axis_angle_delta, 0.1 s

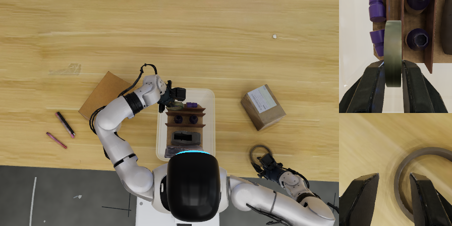R 115 -254 42, 51 44 -74, 65 -76 -1, 26. L 299 58 132, 0 -35 -94, -100 0 0, 12. Camera -42 50 1091, 30 2 -95, 3 -100 -1

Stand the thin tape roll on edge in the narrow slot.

right position: -0.2 -0.1 -0.9; rotation: 0.28 0.92 -0.29 0.1; gripper: 2.6
left position: 0.0 0.1 -0.2; rotation: 0.02 0.09 -1.00 0.4; gripper: 0.0
